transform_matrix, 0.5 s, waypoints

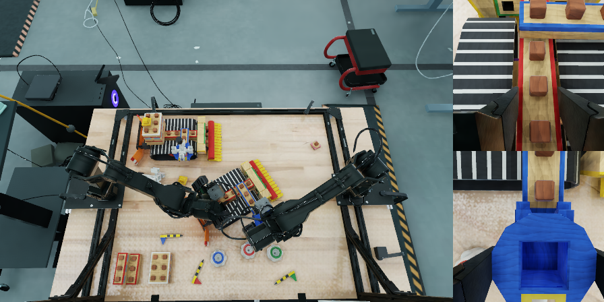R -131 -116 101, 22 13 -97, 50 -87 0, 71. L -41 23 83, 36 -61 -71, -86 -50 0, 31. Camera -304 19 1016, 43 -1 -90, -1 -100 0
right matrix: 0.838 0.501 0.216 -0.131 0.484 -0.866 0.127 -0.116 0.250 -0.002 -0.968 0.101; gripper: 0.071
left matrix: 0.355 -0.865 0.356 -0.041 -0.613 -0.502 -0.609 0.023 0.706 -0.002 -0.708 0.083; gripper: 0.031

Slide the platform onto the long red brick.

right matrix: 0.838 0.497 0.223 -0.115 0.480 -0.868 0.131 -0.107 0.259 -0.003 -0.966 0.102; gripper: 0.030
left gripper: 0.000
